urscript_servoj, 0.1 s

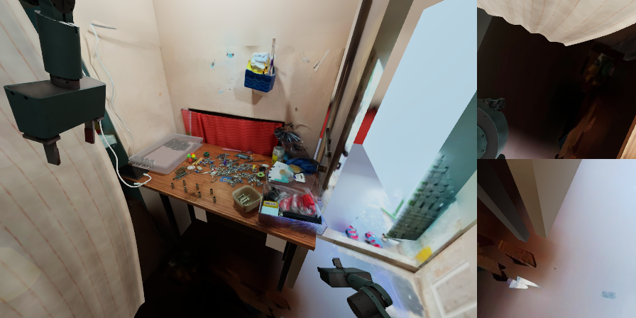R joints 118 -88 72 76 -9 -52 -158, 598 -408 -308, 58 -2 -81, 0 -100 2, 86. L joints -92 97 93 -67 16 -97 93, 580 374 315, 0 40 -92, 100 0 0, 86. Base. Head 0 32. Camera 252 0 489, 85 0 -53, 0 -100 0
servoj([2.0607, -1.5410, 1.2610, 1.3183, -0.1501, -0.9043, -2.7602]) # right
rq_move(0) # right
servoj([-1.5977, 1.6851, 1.6319, -1.1674, 0.2868, -1.6859, 1.6316]) # left
rq_move(0) # left
set_base([0.000, 0.000, 0.0000])
set_head([0.0006, 0.5655])

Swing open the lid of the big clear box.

set_base([0.010, 0.003, -0.0131])
